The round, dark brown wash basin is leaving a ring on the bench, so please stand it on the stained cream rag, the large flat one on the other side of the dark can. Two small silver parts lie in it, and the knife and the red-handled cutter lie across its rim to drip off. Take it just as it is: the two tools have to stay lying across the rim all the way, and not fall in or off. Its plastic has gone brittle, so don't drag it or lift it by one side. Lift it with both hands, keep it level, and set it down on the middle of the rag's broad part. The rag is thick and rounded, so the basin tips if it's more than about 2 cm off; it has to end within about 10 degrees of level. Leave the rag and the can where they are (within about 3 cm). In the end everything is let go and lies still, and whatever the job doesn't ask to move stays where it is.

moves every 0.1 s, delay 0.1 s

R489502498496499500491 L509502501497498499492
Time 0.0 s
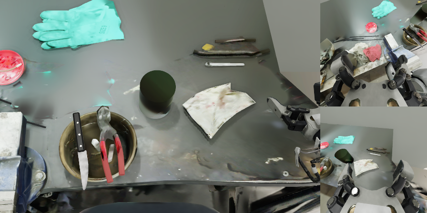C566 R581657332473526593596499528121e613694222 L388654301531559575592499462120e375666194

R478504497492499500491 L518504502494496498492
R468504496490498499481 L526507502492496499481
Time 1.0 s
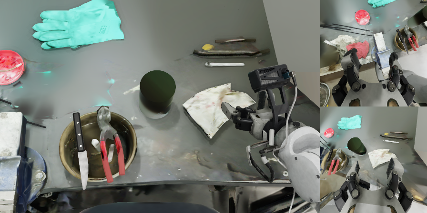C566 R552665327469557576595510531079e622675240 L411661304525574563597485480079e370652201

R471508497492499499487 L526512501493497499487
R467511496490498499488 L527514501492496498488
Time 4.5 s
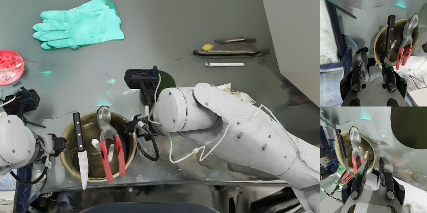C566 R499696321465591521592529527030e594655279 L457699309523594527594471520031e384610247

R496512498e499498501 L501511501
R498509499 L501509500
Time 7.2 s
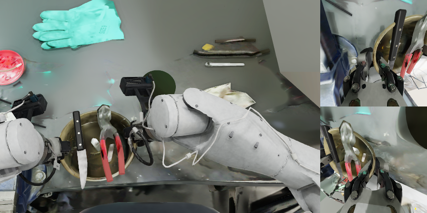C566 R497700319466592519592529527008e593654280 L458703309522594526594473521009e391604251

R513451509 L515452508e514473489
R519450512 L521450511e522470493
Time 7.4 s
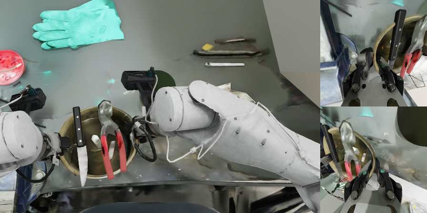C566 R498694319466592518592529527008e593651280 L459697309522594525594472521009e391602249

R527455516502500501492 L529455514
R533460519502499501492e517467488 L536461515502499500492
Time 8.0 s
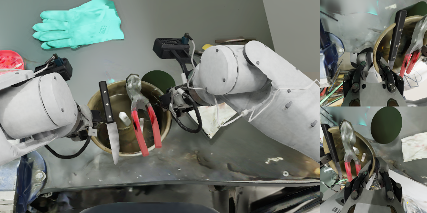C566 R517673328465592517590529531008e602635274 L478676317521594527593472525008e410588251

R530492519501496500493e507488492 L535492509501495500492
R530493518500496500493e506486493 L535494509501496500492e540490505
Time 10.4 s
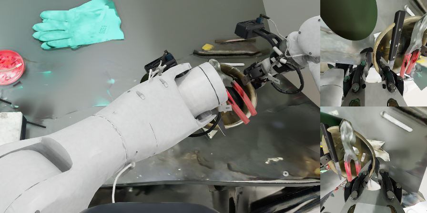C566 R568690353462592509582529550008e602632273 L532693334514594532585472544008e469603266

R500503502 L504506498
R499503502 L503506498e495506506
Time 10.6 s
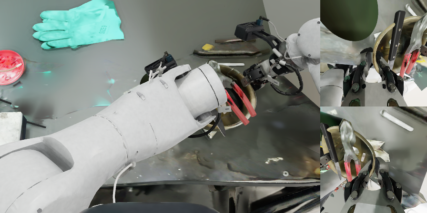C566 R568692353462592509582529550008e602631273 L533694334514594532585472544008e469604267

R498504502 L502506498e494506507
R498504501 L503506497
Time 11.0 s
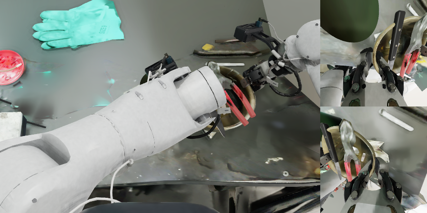C566 R569693353462592509582529550008e602632273 L533696335514594532585472544008e468605268

R498499501e498495500 L502500498
R498498502 L503500498
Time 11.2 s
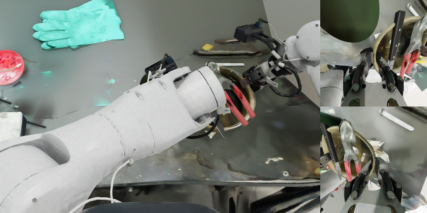C566 R569694353462592509582529549008e602631273 L533696334514594532585472544008e468605268

R498497502 L503500498
R498498501 L502501497
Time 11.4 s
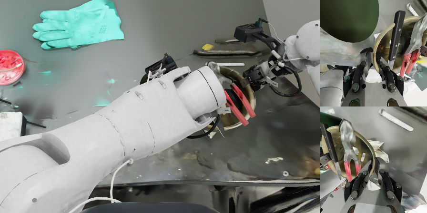C566 R569693353462592510582529550008e601631273 L533696335514594532585472544008e468605268

R498499501 L502501497
R498499501 L502501497
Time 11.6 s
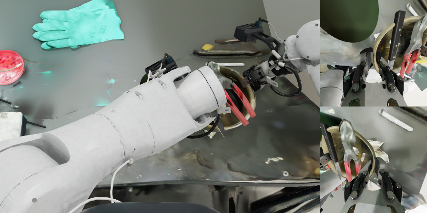C566 R569693353462592510582529550008e601631274 L533696335514594532585472544008e468606268

R498503501 L502505498
R498507501 L502509498
R498508501 L502510498
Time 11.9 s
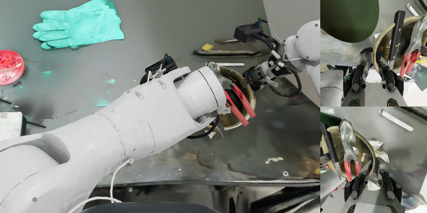C566 R569694354462592510582529550008e601631274 L533697335514594532585472544008e468606269

R498507501 L502509497
R498504501 L502506497
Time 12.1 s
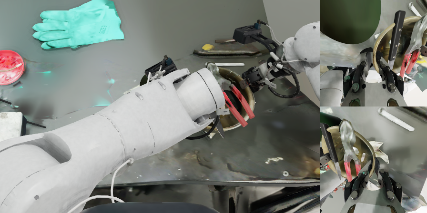C566 R569696354462592510582529550008e601632274 L533698335514594532585472544008e468607269

R498503500 L502505497
R498502500500500501523 L502503497499500499523e496504504
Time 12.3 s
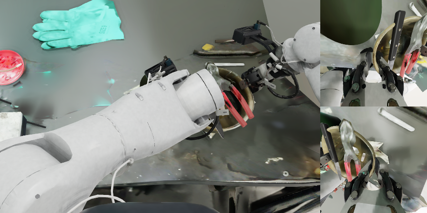C566 R569696354462592510582529550008e601632274 L533699335514594532585472544008e468607269

R498501500500500501523e498494500 L502503497499500499523e496504504
R500502499500500500518e498494500 L501502499500500500517
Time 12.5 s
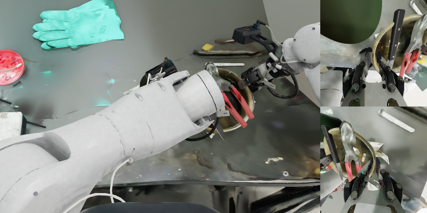C566 R568696354461591510582529550019e601632274 L534699334515594532585471544019e467607270

R503502499 L497501501
L498501501
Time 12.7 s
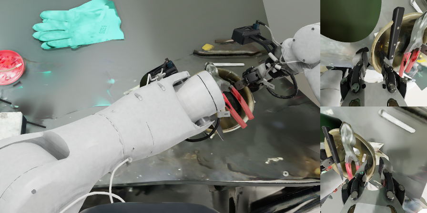C566 R568696354461592510582529550029e601631274 L534700334516594531585471544029e467608270

hold
hold
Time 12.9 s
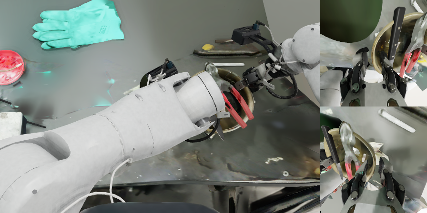C566 R568697354461592510582529550030e601631274 L534700334515594532585471544029e467608270

R503492501 L497492499
R504484503 L495484498
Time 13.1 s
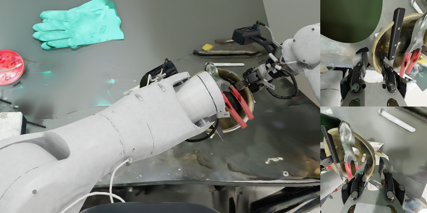C566 R568696354461592510582529550030e601630274 L534700334515594532585472544029e467607270

R508471506 L493470496
R509463508 L491462494
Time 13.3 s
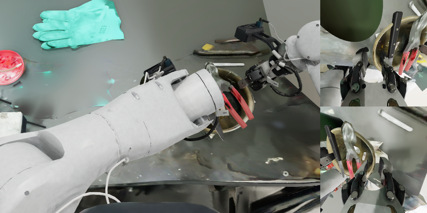C566 R570693354462592509582529550030e600629274 L532696333514594532585472544029e465605269

R509462509 L492462495
R507467508 L493466495
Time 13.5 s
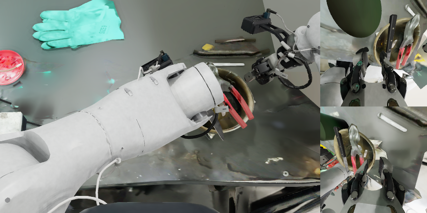C566 R572685355461592509582529550030e598628275 L530689332515594532585472544029e463600267

R505477506 L495477496
R505486504 L497484498
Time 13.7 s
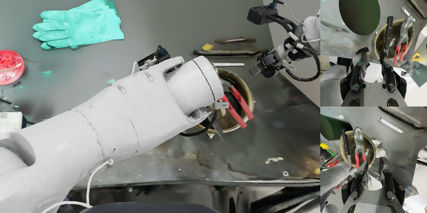C566 R572680356461591510581530550030e596627276 L529684331515594532585472544029e461597266

R506494501 L499493498e503493493
R504498501 L500497499e504495494
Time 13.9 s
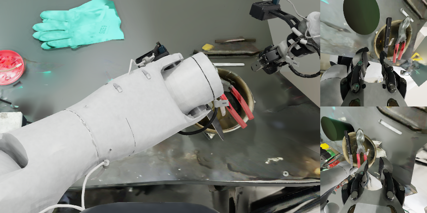C566 R573677357460591510581530550030e593624276 L528680331515594532585471544029e460595264

hold
hold
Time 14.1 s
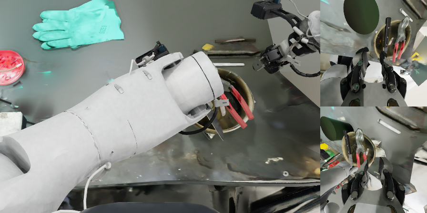C566 R573677357461592510582529550030e592623277 L528680331515594532585471544029e461594263

hold
hold
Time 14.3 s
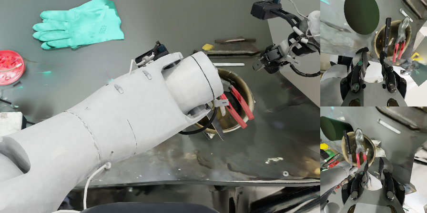C566 R573677357461592510582529550030e592623277 L528680331515594532585471544029e461594263

hold
hold
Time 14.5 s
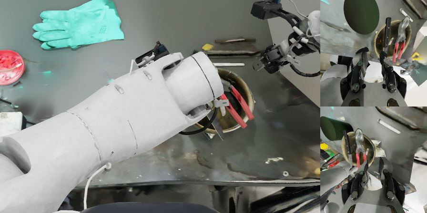C566 R574677357461592510582529550030e592623277 L528680331515594532585471544029e461594263

hold
hold
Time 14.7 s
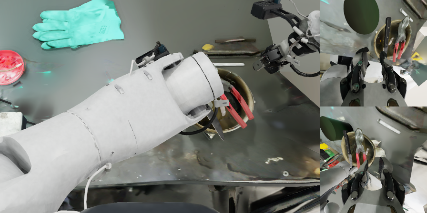C566 R574677357461592510582529550030e592623277 L528680331515594532585471544029e461594263

hold
hold
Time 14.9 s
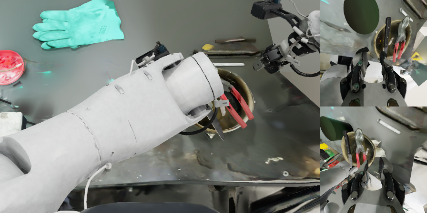C566 R574677357461592510582529550030e592623277 L528680331515594532585471544029e461594263

hold
hold
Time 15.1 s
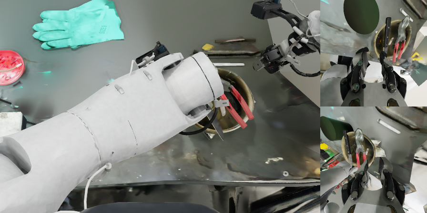C566 R574677357461592510582529550030e592623277 L528680331515594532585471544029e461594263

hold
hold
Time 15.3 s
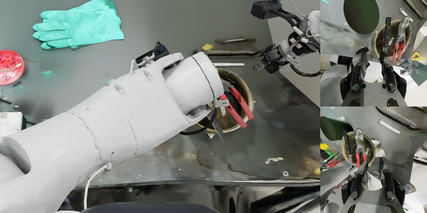C566 R574677357461592510582529550030e592623277 L528680331515594532585471544029e461594263

hold
hold
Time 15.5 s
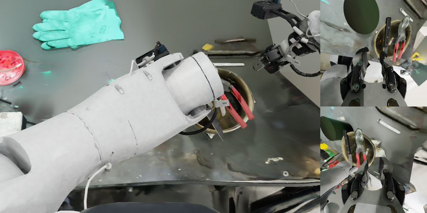C566 R574677357461592510582529550030e592623277 L528680331515594532585471544029e461594263

done
